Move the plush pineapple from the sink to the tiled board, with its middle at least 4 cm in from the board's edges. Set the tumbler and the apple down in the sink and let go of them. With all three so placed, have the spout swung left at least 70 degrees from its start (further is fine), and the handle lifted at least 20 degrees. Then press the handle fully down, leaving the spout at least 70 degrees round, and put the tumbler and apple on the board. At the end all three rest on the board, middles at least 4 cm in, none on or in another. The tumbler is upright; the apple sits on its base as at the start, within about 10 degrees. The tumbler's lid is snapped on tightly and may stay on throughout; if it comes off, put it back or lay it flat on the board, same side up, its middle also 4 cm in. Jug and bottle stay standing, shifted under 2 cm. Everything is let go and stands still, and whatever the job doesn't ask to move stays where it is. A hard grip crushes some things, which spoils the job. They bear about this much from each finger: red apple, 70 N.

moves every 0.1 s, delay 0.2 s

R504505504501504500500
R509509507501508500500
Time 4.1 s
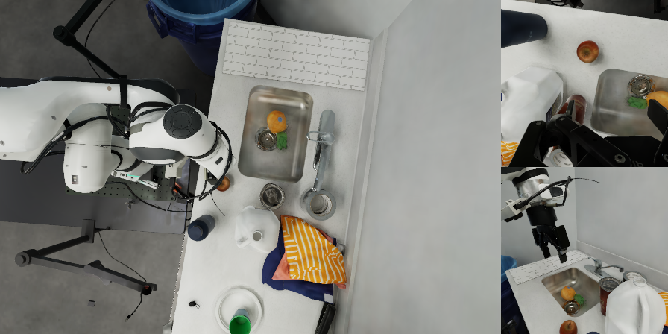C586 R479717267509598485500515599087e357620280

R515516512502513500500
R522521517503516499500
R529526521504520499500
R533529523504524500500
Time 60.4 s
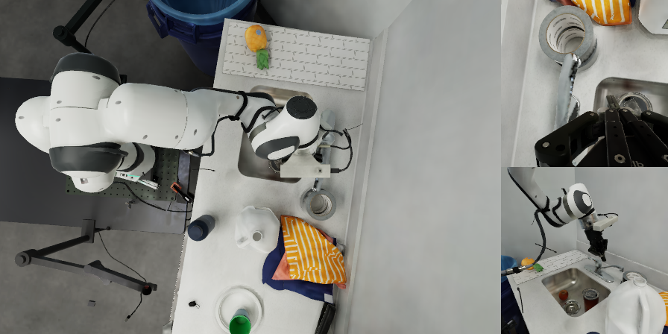C586 R546739264515593468401516502000e430625281

R542506478520505501500
R532507488515502502500
R532508492513501502500
R531507496511500502500
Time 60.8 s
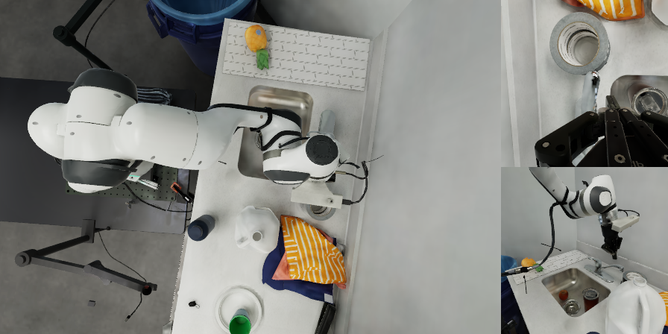C586 R555738254514598484402516514000e436629276

R530505497510500502500
R528505497509499501500
R525505498507498501500
R522505500506497501500
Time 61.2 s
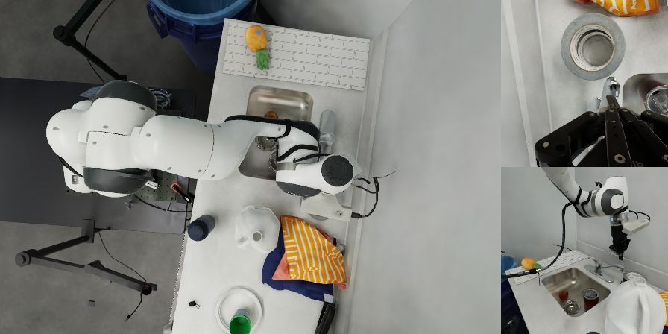C586 R562740250513599491403514519000e442634273

R519504502506497501500
R517503503506497501500
R515502503506497501500
R514501503506497501500
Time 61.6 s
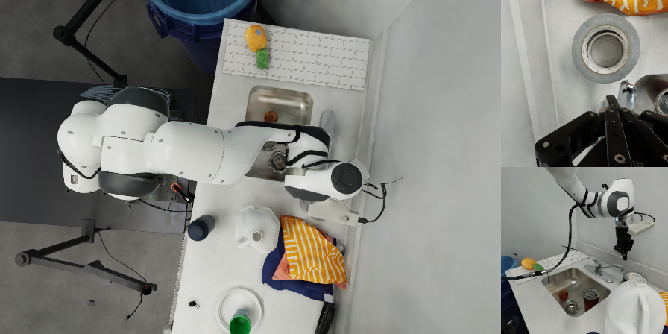C586 R567741249513599493403514520000e447638271

R514501503506497501500
R511501503505497501500
R509501504505497501500
R506500506505497501500
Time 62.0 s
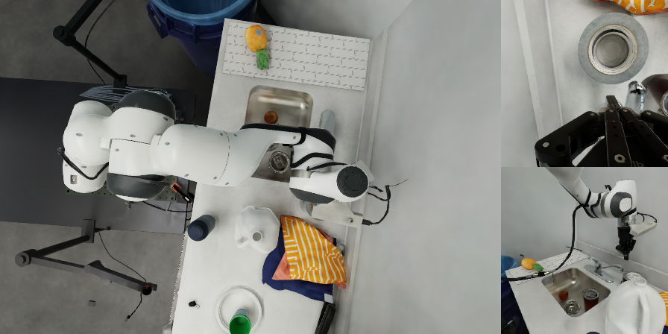C586 R570742248512599494403513520000e449641271

R505499506505497501500
R504499506505497501500
R503498506505497501500
R503499504504497500500
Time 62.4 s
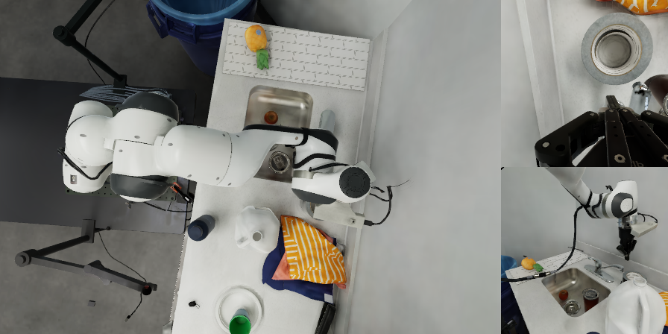C586 R571742248512599494403513520000e450642270

R502500502503498500500
R501500501
hold
hold
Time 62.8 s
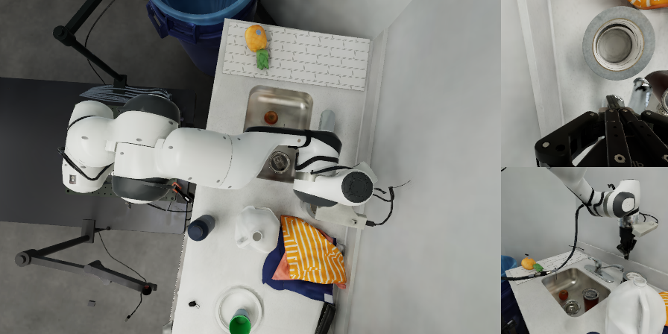C586 R571742249512599498402512519000e450642269

hold
hold
hold
hold
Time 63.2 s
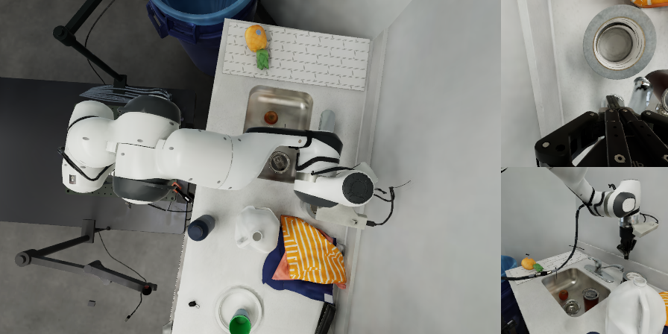C586 R572742249512599499402512518000e451643269

R499507500
R498514500
R496524501
R494531502
R487532504
R480530507
R468520512500502500500
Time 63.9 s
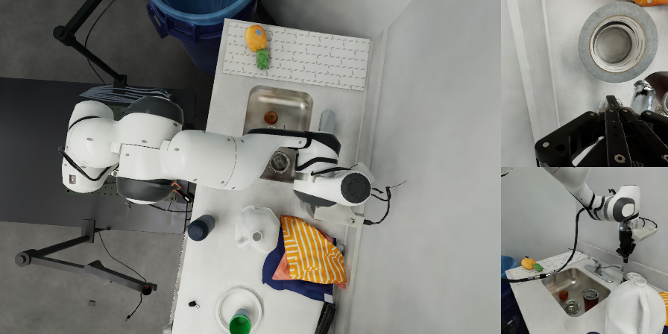C586 R571748249510599499402510518000e452644269

R458510516
R454500518500503501500
R447494523500504502500
R444493528500505502500
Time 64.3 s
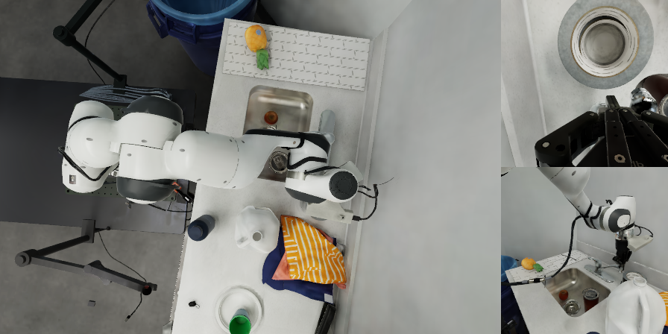C586 R565756251509600499402509518000e451643270

R443493530500506502500
R445494535500506502500
R446494538499506502500
R449494539499505502500
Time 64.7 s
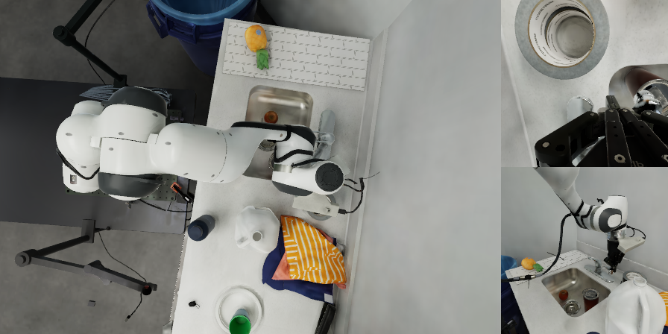C586 R554756257506600500402505521000e445636272

R453494541499505502500
R457495541499505502500
R462495542498505501500
R465495543498505501500
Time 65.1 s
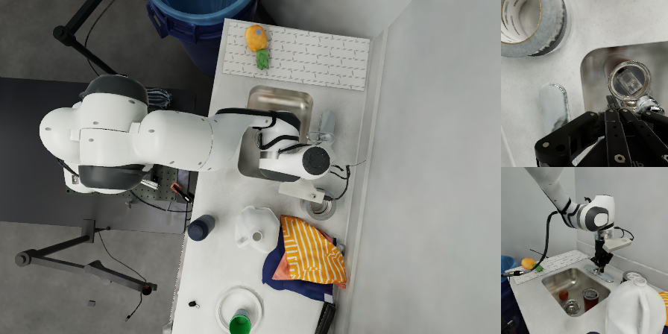C586 R543756269502600502403501524000e439631275

R469495544497505500500
R472496545497505500500
R477496545497505499500
R481496545497504499500
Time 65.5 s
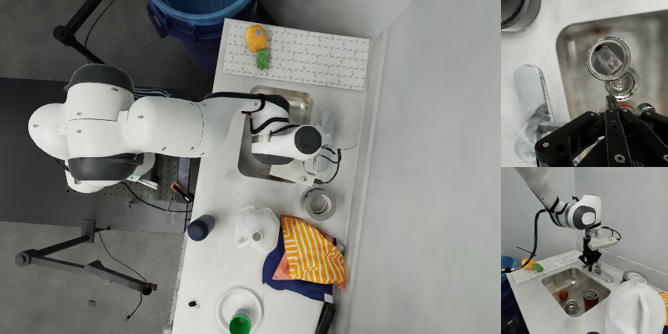C586 R536755282499600503404498528000e435628279

R486497544497504499500
R490497543496504498500
R496497543496505497500
R502497543496505496500
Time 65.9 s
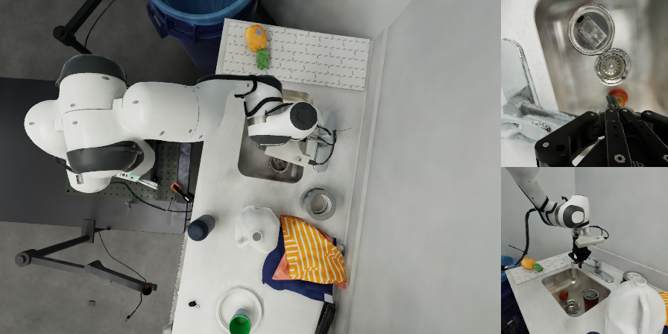C586 R533755297498600503405497531000e433627282

R510497543496505494500
R517498542496504493500
R524500541496504491500
R529503540496505489500
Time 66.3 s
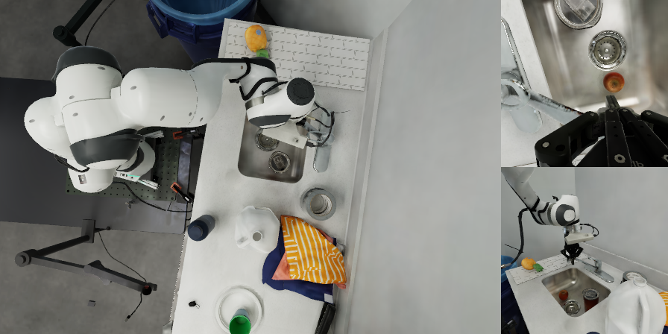C586 R532754311500600502406499534000e433628286

R533504538497505488500
R536504537497505487500
R539503533497504487500
R541502530496504487500
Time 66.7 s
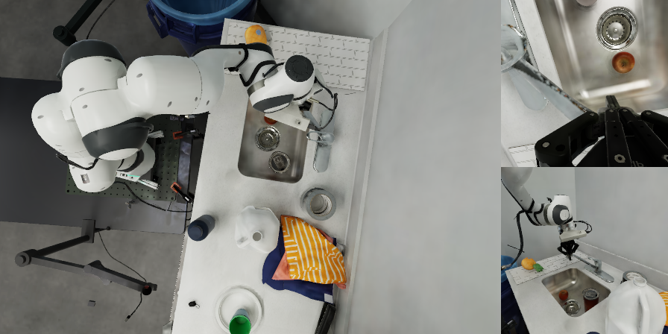C586 R539754323508600500407508537000e436630290

R535500521495503487500
R529497515493502487500
R514492503490500486514
R503486494488499485500
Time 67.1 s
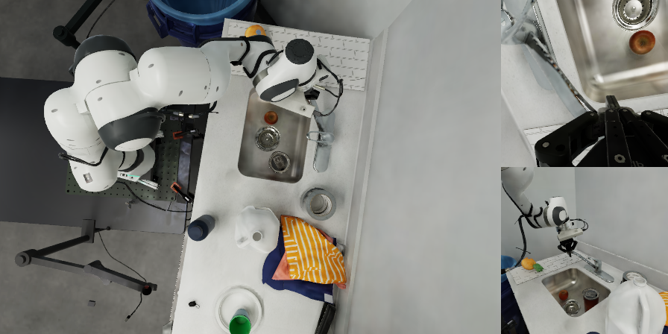C586 R548754331518598498410518539000e439633295

R489481485486498483505
R476476477485497483500
R469475470485496483500
R466475466486496484507
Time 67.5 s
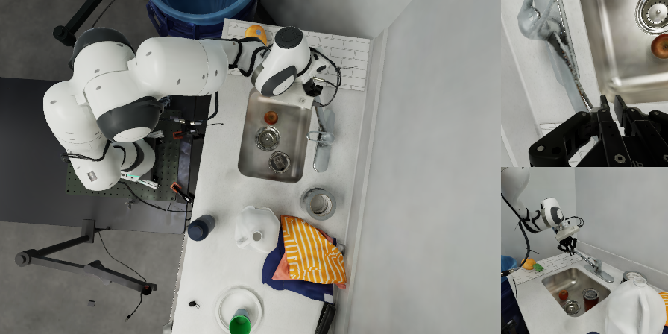C586 R551752330531594485412534534011e437633299

R471480462487496485513
R477484459488495485512
R484490460489495487521
R488494465491496489516
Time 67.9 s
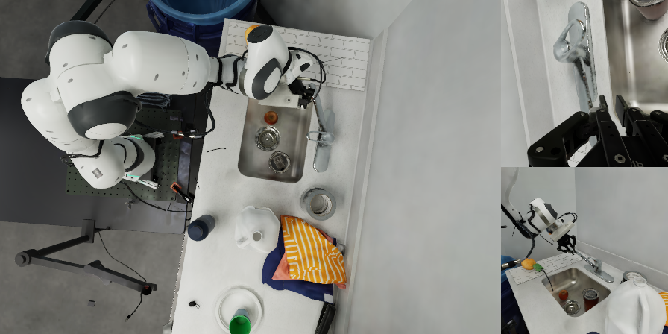C586 R547746319547583470418554522019e429628299

R490497472493496491513
R490498485497497494500
R490498489498497494500
R490498491498497495500
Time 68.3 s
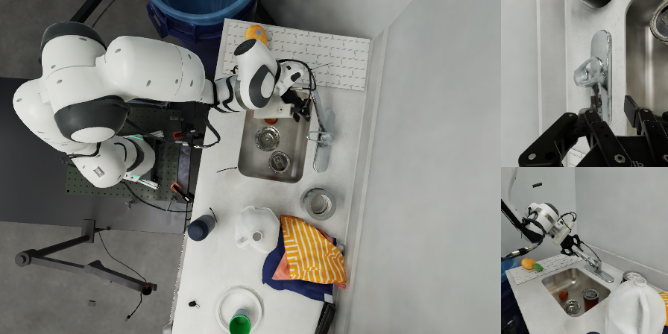C586 R548744307556573462424564511038e426626297

R490498491498497495500
R489499491498497496500
R489499492499498496500
R489499493499498496500
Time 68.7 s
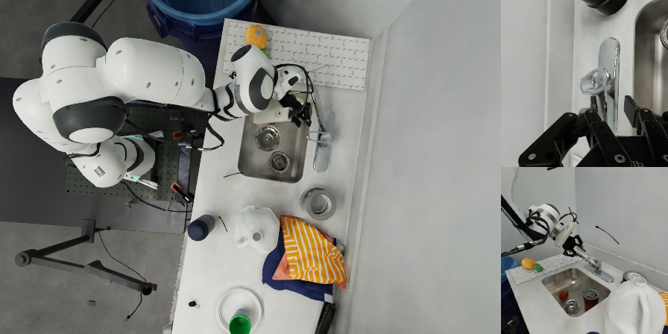C586 R549743303560569460427568507038e426626297

R489499493499498496500
R489499493498498496500
R489499495499499497500
R488499498
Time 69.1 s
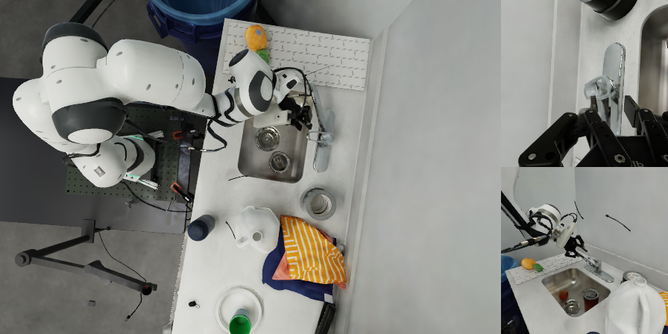C586 R549743300563566459429570504038e426626297

R488500501
R488500501
R488500501
R488500501
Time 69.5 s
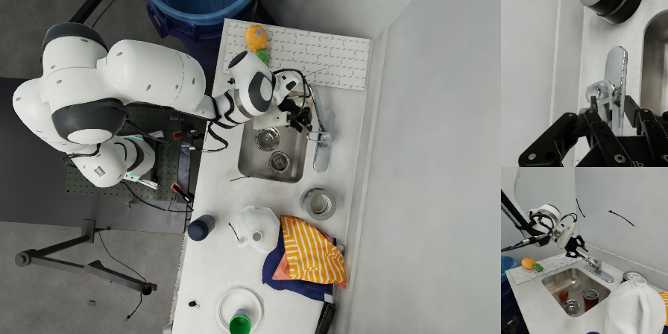C586 R550743299564565458430571503038e426626297

R489500501
R491498501
R495498500
R498498500
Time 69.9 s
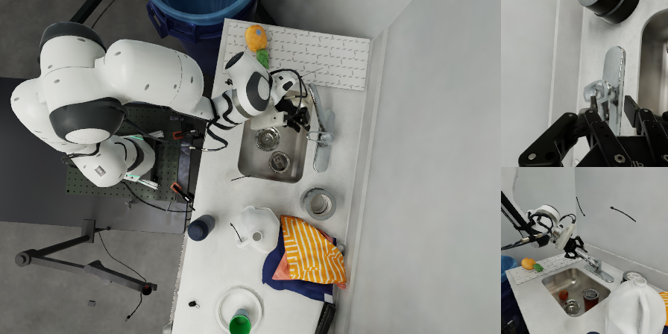C586 R548743299565564459430572503038e425625297

hold
hold
hold
R501501500
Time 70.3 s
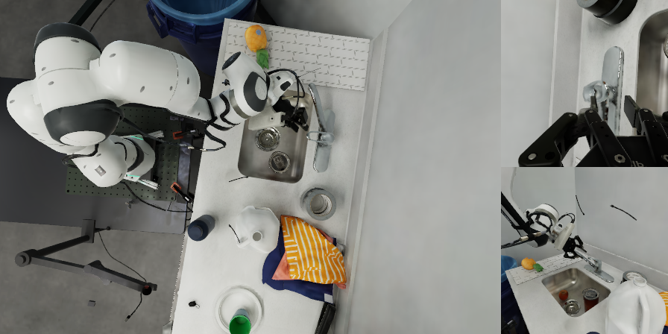C586 R546742299565564459431572503038e424624296

R501501500
R501501500
R501501500
R501501500
R501501500
R501501500
R505505498
R508508496
R514514492
R520519490
R525521490
R529521490
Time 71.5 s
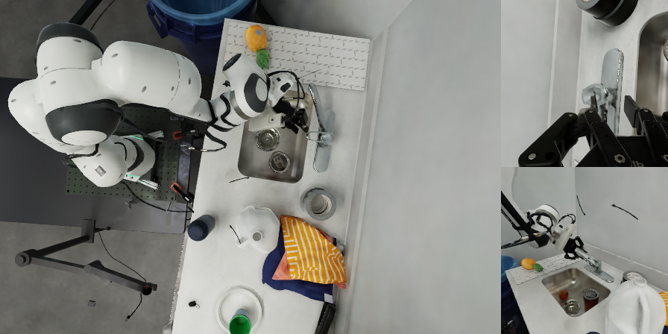C586 R547744297565564459430572503038e425625296

R530513493
R530504496
R530494500
R529486501
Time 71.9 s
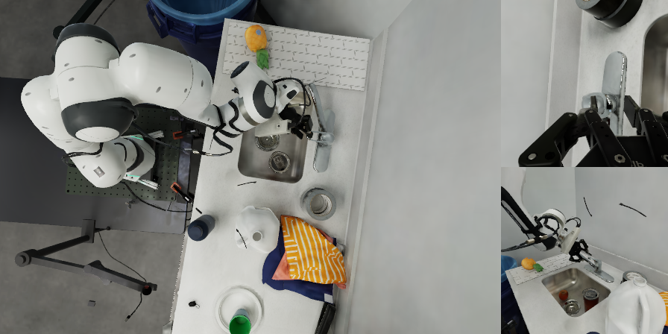C586 R552748294564564458430572503038e430628298

R527484502
R528482502
R531480501
R534479501
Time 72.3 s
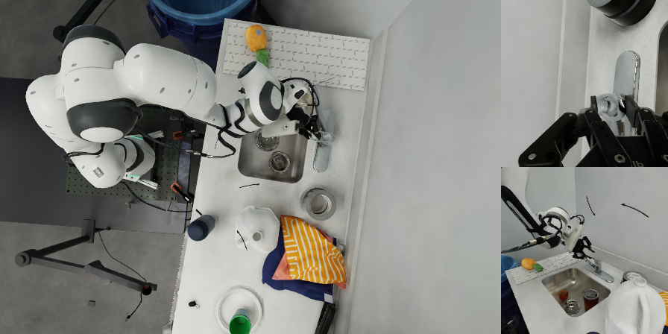C586 R558744293565563458431573503038e432629298

R528485501
R521493502
R514499503
R511502503
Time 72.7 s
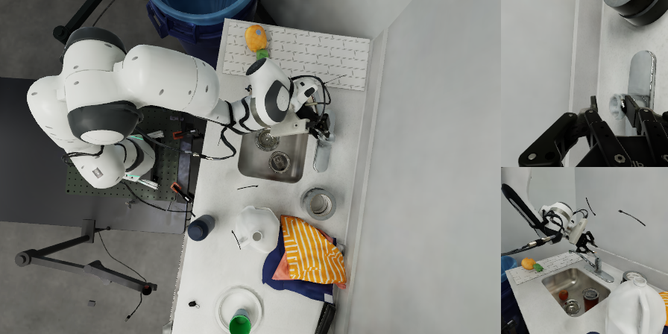C586 R564738293565563458432573503038e432629297

R510502503
R510502503
R509502503
R507502503
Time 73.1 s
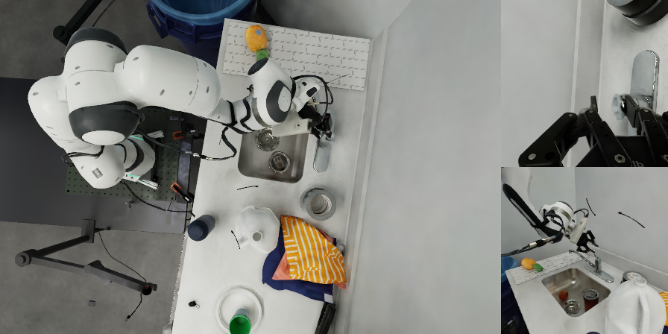C586 R565737293565564458431572503038e433630297

R504501502
R502500501
R499500501
hold
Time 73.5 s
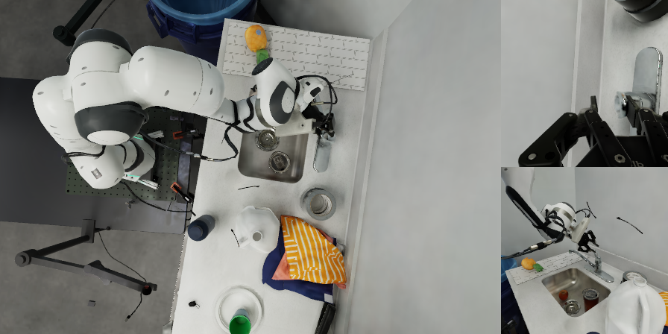C586 R567738293565564459431572503038e435631297

R498500500
R498500500
R498500500
R498500500
R498500500
R498500500
R498500499
R498499499
R498499499
R494503499
R490507500
R483513500
R477518501
R474520502
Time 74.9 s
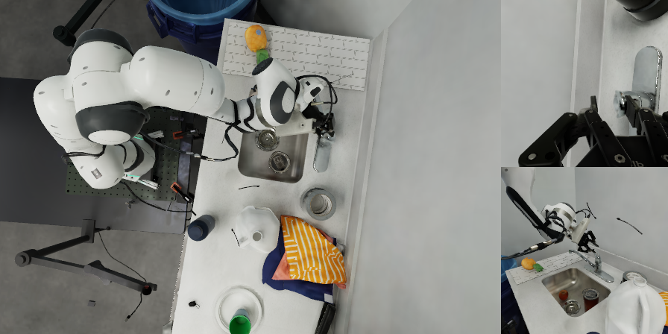C586 R566739293564565459430571503038e435631297

R473520502
R475518501
R476516500
R481511499
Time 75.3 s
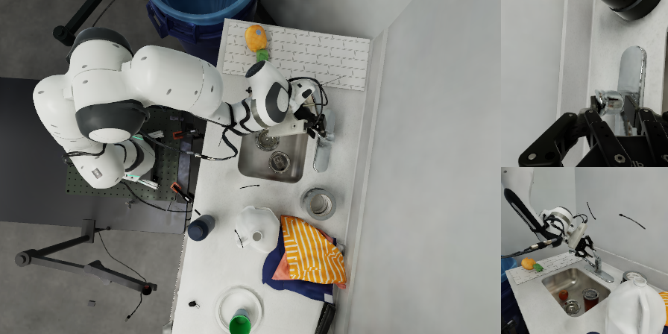C586 R561745294564565460429571503038e435631298

R483510499
R485509499
R486508499
R487507499
